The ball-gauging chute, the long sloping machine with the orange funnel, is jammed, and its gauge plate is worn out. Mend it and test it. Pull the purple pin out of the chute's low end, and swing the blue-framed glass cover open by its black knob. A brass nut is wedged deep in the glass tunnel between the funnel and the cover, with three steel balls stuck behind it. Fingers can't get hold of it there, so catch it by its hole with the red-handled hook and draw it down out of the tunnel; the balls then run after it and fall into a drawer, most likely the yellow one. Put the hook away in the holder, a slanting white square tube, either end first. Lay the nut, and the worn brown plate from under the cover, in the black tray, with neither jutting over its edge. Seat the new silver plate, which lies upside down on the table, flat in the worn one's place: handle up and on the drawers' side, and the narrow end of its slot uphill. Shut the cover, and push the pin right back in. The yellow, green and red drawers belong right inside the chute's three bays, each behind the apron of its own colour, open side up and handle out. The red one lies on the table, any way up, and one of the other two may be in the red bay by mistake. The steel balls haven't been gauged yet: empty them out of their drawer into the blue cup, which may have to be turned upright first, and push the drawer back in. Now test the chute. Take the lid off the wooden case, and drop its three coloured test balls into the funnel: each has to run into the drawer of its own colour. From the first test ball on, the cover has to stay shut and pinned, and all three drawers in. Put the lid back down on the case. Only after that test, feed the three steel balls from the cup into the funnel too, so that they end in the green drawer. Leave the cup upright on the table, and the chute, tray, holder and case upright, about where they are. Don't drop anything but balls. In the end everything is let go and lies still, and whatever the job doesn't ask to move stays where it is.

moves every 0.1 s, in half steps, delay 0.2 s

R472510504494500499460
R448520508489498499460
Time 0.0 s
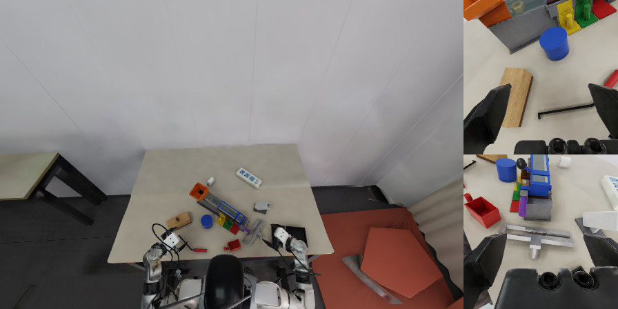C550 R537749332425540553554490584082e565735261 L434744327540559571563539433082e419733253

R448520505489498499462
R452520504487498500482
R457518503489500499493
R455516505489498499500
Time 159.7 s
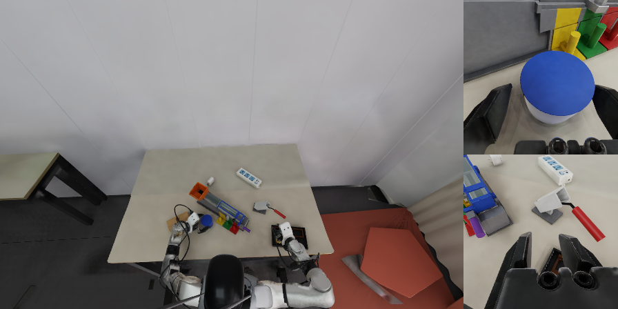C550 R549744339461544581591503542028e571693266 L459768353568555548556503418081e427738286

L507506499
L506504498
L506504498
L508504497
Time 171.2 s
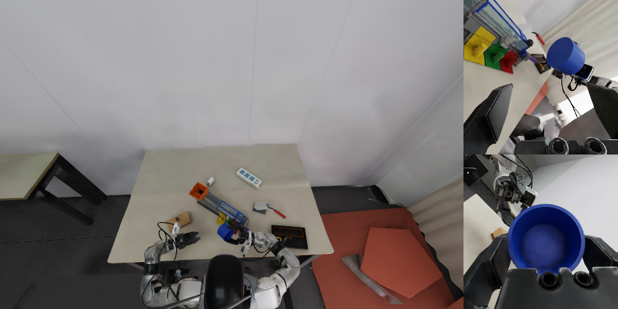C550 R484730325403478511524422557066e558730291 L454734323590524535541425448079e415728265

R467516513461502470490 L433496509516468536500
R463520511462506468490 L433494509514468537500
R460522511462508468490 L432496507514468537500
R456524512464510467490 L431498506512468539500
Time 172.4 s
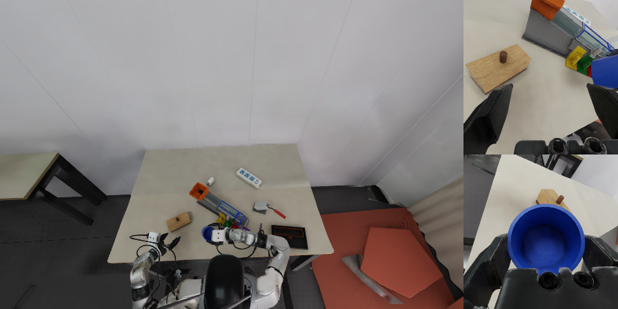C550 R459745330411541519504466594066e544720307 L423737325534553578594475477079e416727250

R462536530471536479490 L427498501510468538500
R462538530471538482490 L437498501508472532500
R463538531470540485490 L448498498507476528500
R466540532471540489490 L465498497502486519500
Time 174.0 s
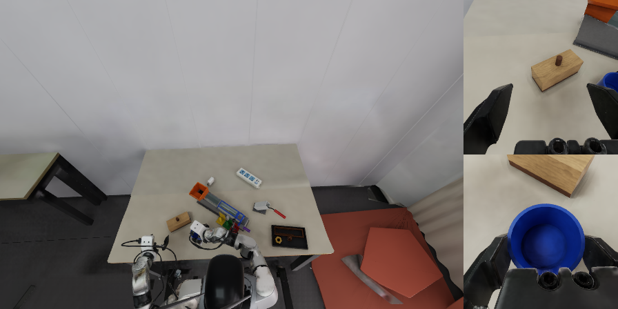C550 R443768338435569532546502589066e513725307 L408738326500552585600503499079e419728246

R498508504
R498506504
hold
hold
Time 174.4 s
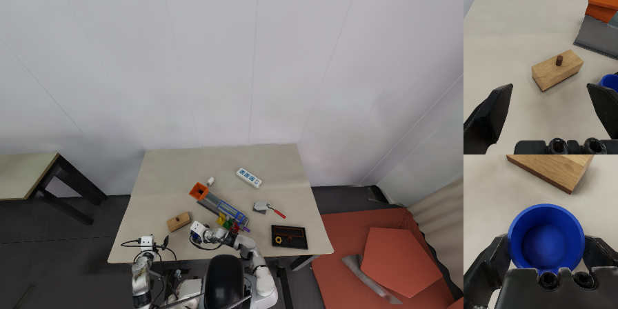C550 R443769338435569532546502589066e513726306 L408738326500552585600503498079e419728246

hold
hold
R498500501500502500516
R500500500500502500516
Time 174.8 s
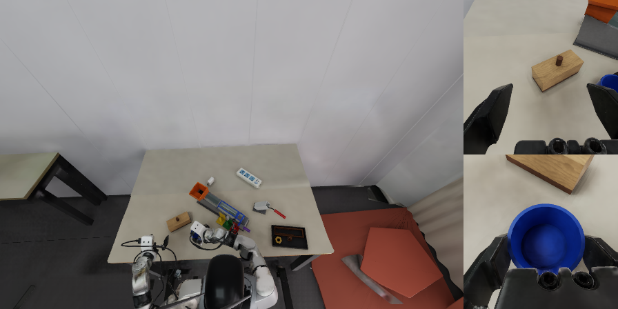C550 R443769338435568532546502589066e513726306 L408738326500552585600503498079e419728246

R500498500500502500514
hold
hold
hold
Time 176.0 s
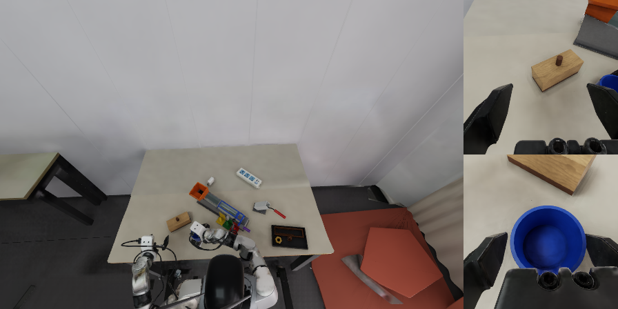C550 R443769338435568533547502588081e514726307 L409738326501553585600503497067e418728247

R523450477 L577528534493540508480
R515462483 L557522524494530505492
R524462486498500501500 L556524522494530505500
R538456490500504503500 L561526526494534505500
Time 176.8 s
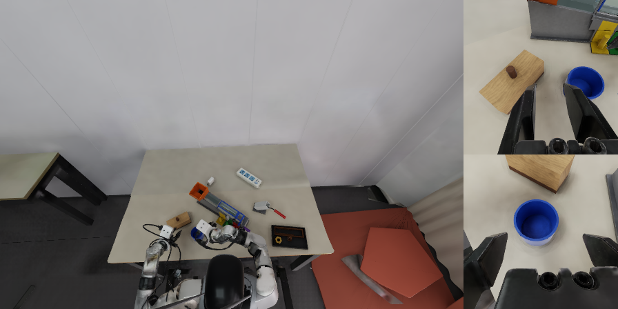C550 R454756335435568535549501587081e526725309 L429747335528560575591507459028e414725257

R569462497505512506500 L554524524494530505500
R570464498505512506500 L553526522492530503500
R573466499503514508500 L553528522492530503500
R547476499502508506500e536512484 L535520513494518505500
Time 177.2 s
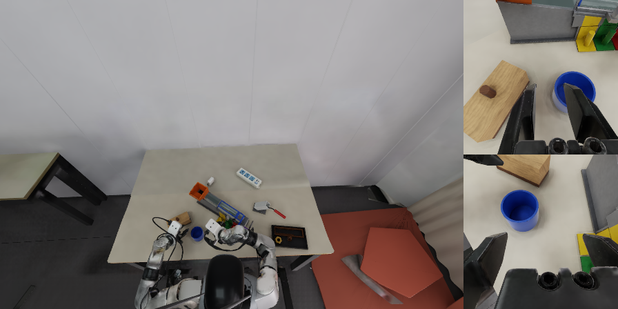C550 R468750336438565543557499582081e535727307 L439750339540563567582509443028e413724264

R549476497502508506500e535512480 L534522511494518505500
R560478501505512506500 L542520515494522505500
R581474505505516506500 L551520523494528505500
R548480500504510505500 L534518514495520504500
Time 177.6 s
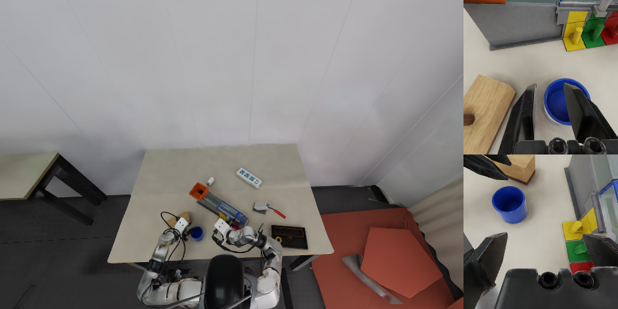C550 R479747336439562549562499578081e543728304 L446753342547566559574508433028e414724271

R550482502504508505500 L534522511494520505500
R560486501502510506500 L541520516495524504500
R581484505505516506500 L553518525495528504500
R550484502505510506500 L534518514495520504500
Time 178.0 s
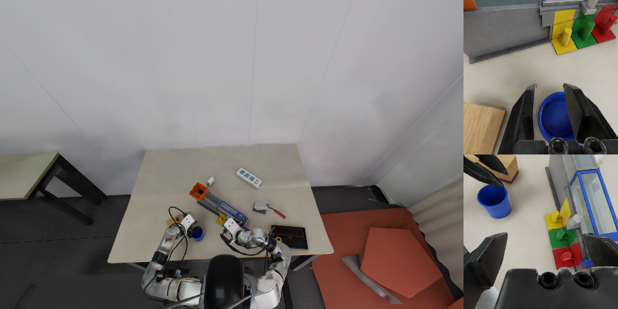C550 R490744337442560555568498573081e552728298 L454756345553568550563508423028e416725278

R550484502505510506500 L534518514495520507500
R562488505503512508500 L542516518497524505500
R583488509505518506500 L554516526497528505500
R553486509507512505500 L535514516497520505500
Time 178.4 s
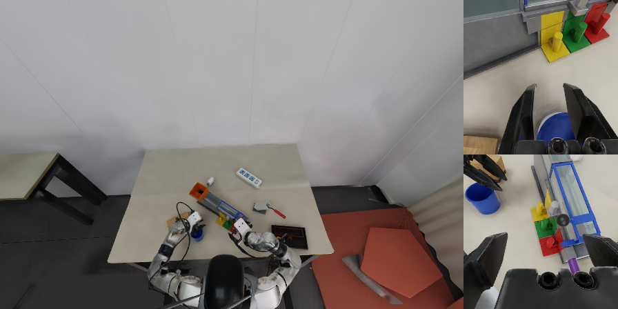C550 R501743337445558560573499568081e560727291 L461759347558571541552506415028e419727286

R553486509508512507500 L532514515497520505500
R565492508508512507500 L540512519497524505500
R587494510507518505500 L554512526497530505500
R558486513508512504500 L535510518498520504500
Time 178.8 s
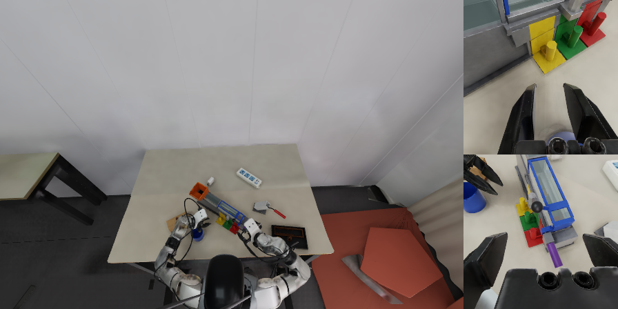C550 R513742337448555565578501562081e566726282 L468763350561573530540504408028e424728294

R558488513509512505500 L524508514498514504500
R570496511509514505500 L523502513501514504500
R591500512508520504500 L534498517501518502500
R564490513510514503500 L523496513501512502500
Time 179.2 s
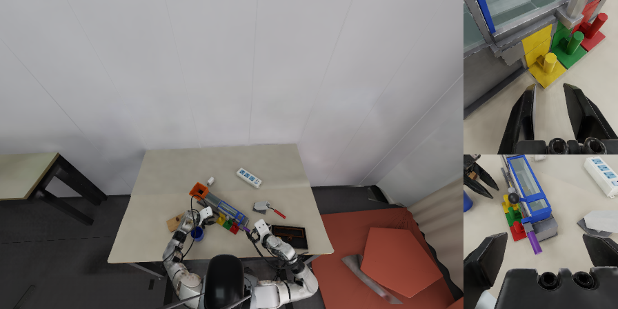C550 R523742337451552570583502556081e569725272 L473766352562575522530502405028e430728300

R563494512508512501500 L515494509503506500500
R563500509507512502500 L508490507
R570506508506514501500 L511486507504504499500
R559500510507512502500 L511486507
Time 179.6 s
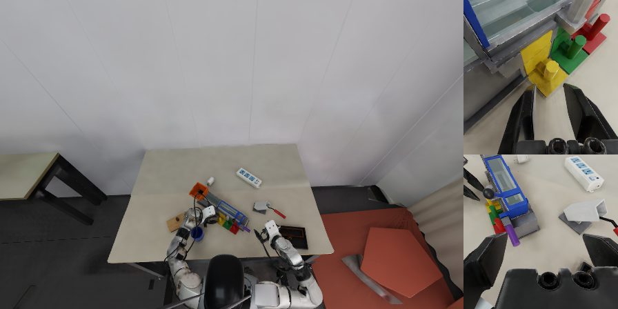C550 R534743338455548575587502550081e570725264 L474767353562576519527502404028e433728302

R546502507506510501500 L511486507
R539504505503508500500 L508488504
R534504501502506499500 L505492503
R531504501500506500500 L504496502
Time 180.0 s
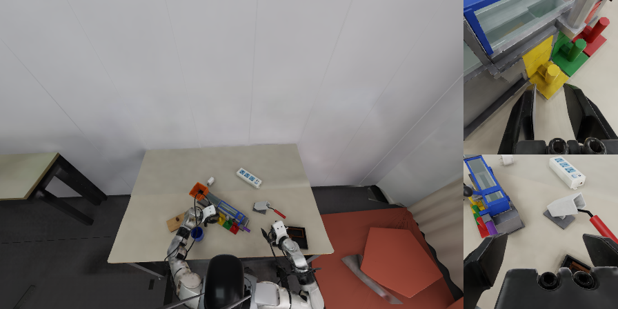C550 R542743340459545579589502545081e570725260 L475766353562576519526503403028e434727303

R527504502501506502500
R525506503501506502500
R526506500
R526506500500506500500
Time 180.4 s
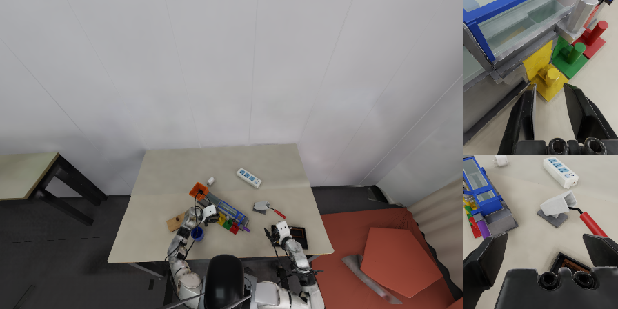C550 R546743340460544581590502543081e570726258 L475765354563575519525503403028e434727303

R520504500
R513504500
R509504498
R508504497
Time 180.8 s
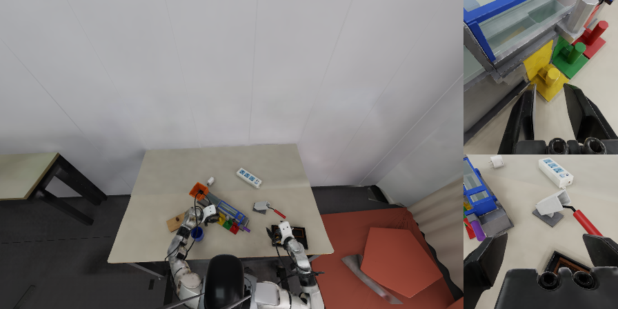C550 R548743340461543582591502542081e570726258 L475765354563575519525503403028e434727303

R508504497
R508504497
R504502499
R504502499
hold
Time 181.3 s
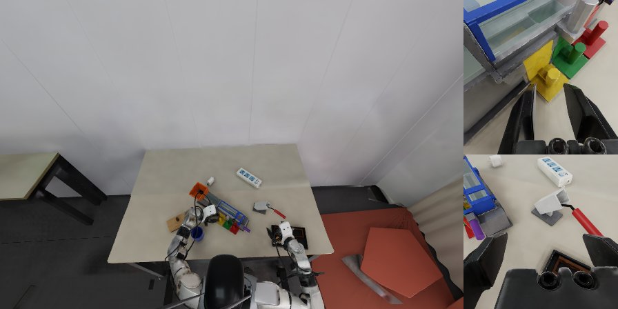C550 R549744340462543582591503541081e570726257 L475765354563575519525503403028e434727303

hold
hold
hold
L508508501
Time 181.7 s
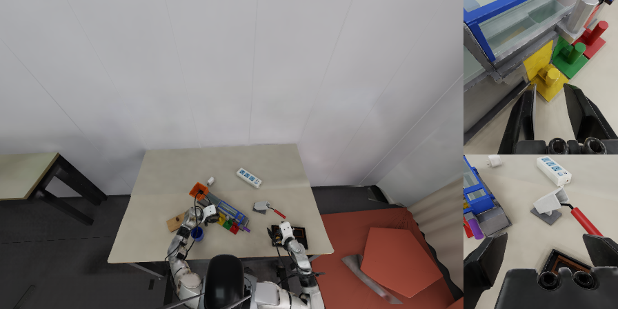C550 R549744340462544582591502541081e570726257 L475765354563575519525503403028e434727303

L516514500
L517518502
L508514501
L506514501
L507514502
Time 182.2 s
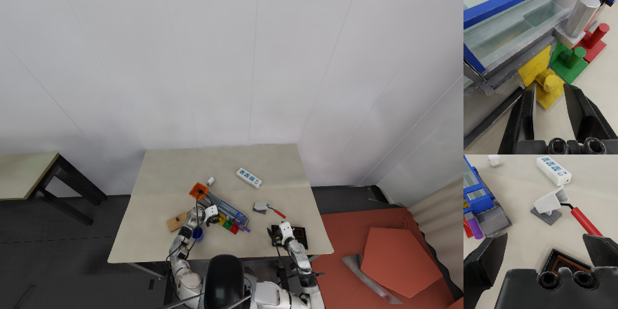C550 R549744340462544582591502541081e570726257 L478767354563575518524503403028e436728304

L510516500
L508514501
L507510502
L506512501
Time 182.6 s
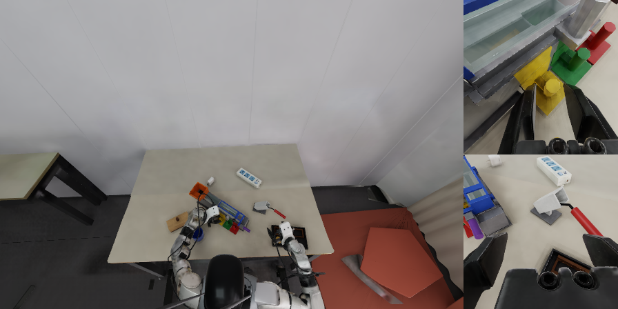C550 R549744340462544582591502541081e570726257 L480769354563575518525503403028e437729304

L503506500
hold
hold
hold
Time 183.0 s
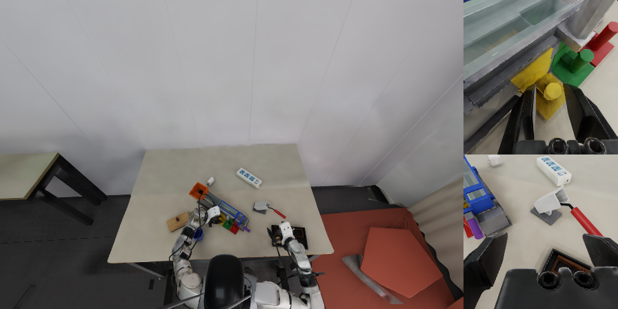C550 R549744340462544582591502541081e570726257 L481770354563575518525503403028e438730304

L500502500501500502472
L500502500501500502472
L500502500501500502485
L499502498498500501488
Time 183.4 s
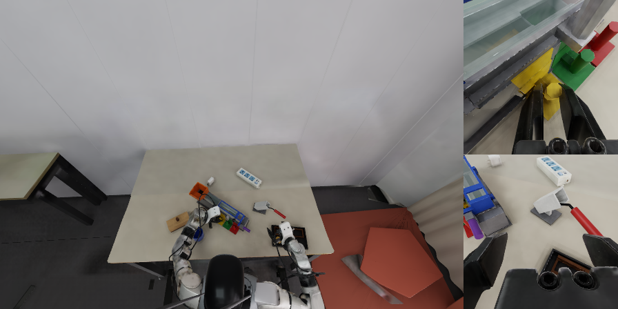C550 R549744340462544582591502541081e570726257 L481770354563575519525504403013e438730304

L499502498498498501488
L499504498498498501488
hold
L497504500
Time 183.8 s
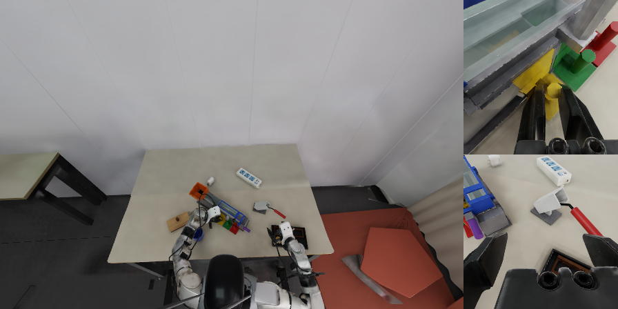C550 R549744340462544582591502541081e570726257 L481770354562576520525504403013e438729304

hold
hold
L492502486
L483502472
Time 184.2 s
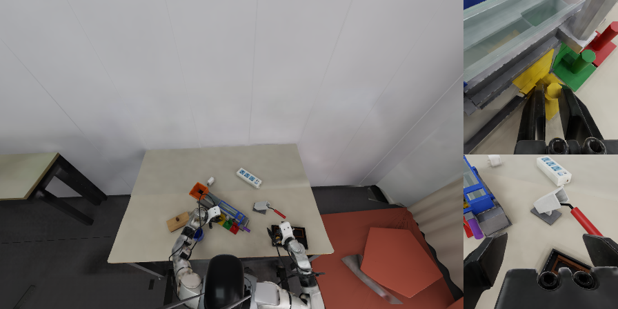C550 R549744340462544582591502541081e570726257 L481770354562576520525504403013e437730303

L478500462
L475500459
L471498454
L470498449
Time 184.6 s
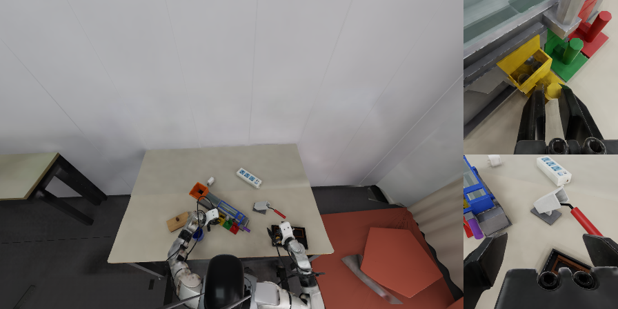C550 R549744340462544582591502541081e570726257 L477770349562576521525506403013e432731299

L473496453
L478496459
L483492472
L489488483
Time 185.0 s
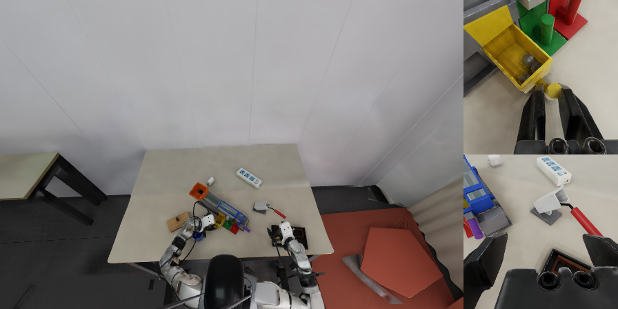C550 R549744340462544582591502541081e570726257 L472771341561576520525505403013e426731293

L483468491509496505490
L475446494521492511490
L468424502534490517490
L472412507540490519490
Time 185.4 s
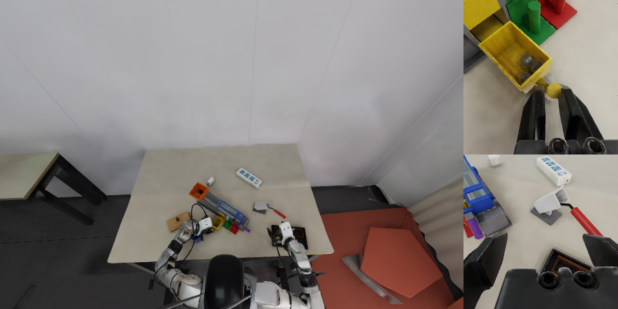C550 R549744340462544582591502541081e570726257 L467769338557579523528508404013e421728288

L468418508543492522490
L467426506544494524490
L465438507544496524490
L465444507545498525490
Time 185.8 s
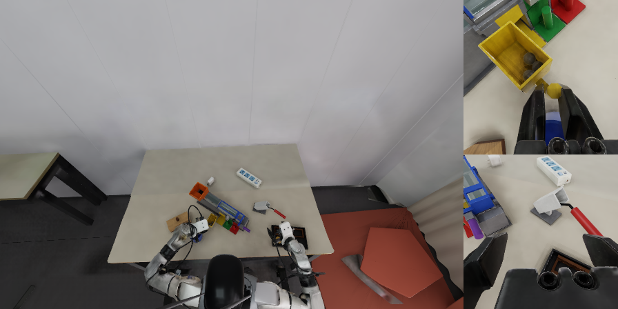C550 R549744340462544582591502541081e570726257 L461758338543580542530532410013e415721282

L463454508545500525490
L463458511548502529490
L464468513548506529490
L466472514549510530490
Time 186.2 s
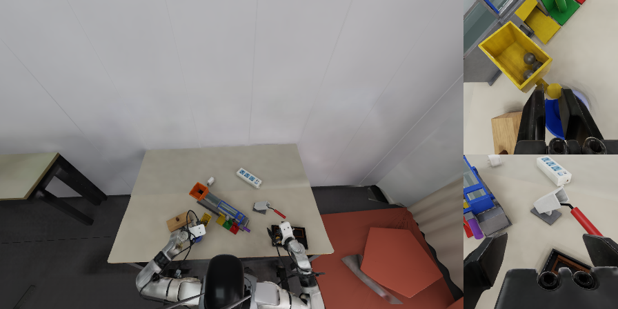C550 R549744340462544582591502541081e570726257 L453754337530575559525553419013e412716274

L464484516549514530490
L464490516549516530490
L478486514534512521490e498488478
L481490515529512518490e500492487
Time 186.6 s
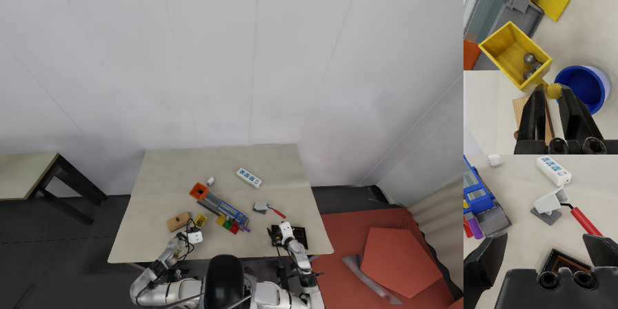C550 R549744340462544582591502541081e570726257 L445755337521565573510573432013e411713267

L484498512525512516490
L481510505522512516490
L485510504518510514490
L490504503513508510490
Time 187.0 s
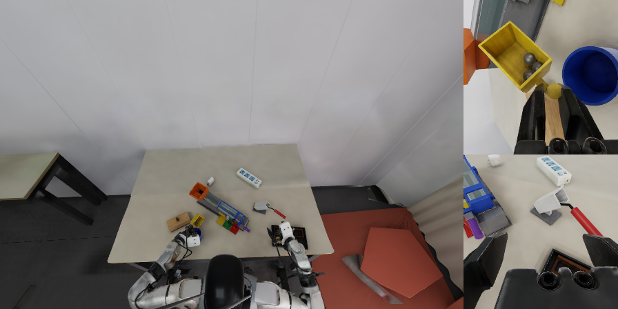C550 R549744340462544582591502541081e570726257 L442756338519556580499582443013e411712264

L492504503511506507490
L491506502511506507490
L491508502511508507490
L490510500509508508490
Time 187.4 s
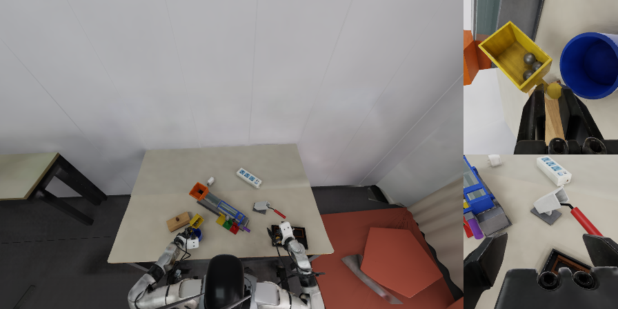C550 R549744340462544582591502541081e570726257 L440758339519552583493585448013e411713263

L493508501508506507490
L497504500505504503490
hold
L501494502
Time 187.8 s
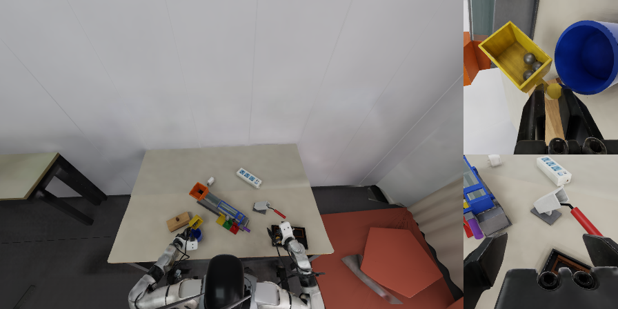C550 R549744340462544582591502541081e570726257 L438760339520550584489586451013e411714263

L500494503
L500494503
L500494503
L500496503
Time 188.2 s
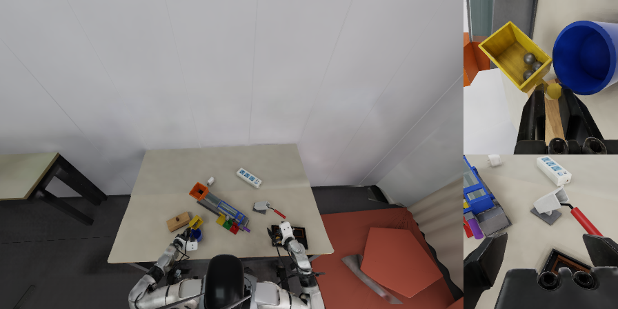C550 R549744340462544582591502541081e570726257 L438760339520550584489587451013e411714262

L500496500
hold
hold
hold
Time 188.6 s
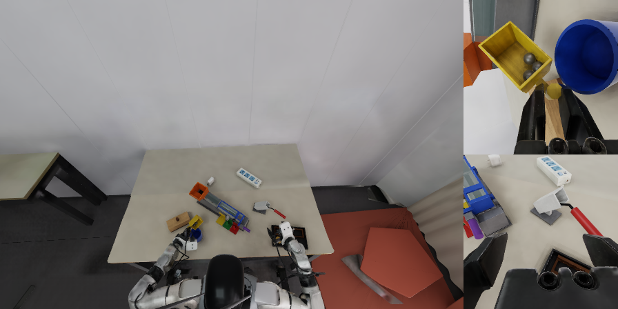C550 R549744340462544582591502541081e570726257 L438760339520549585488587452013e411714262

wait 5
L495496497501500502490
L488492491
L488496491502500503490
L492498496
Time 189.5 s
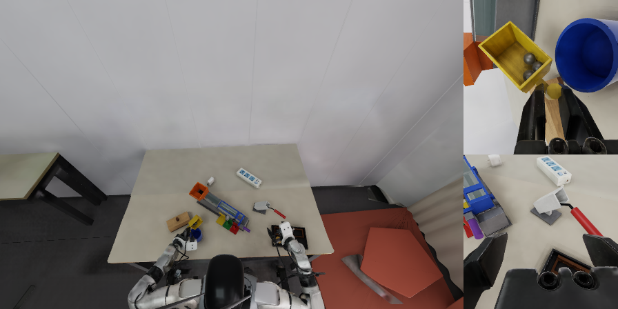C550 R549744340462544582591502541081e570726257 L437760338519550585487587452013e411713262

L496502498
L496504495
L496504498
hold
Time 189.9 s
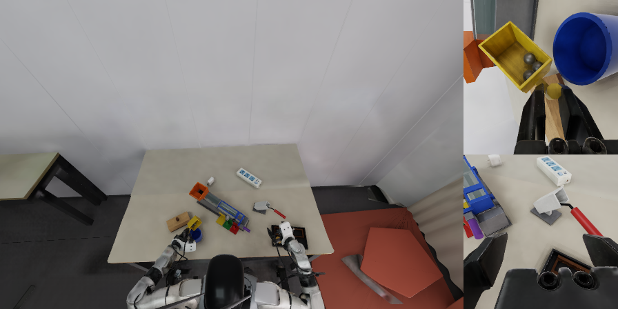C550 R549744340462544582591502541081e570726257 L437759337520549585487587453013e411712261

hold
L499504498
L499504498
hold
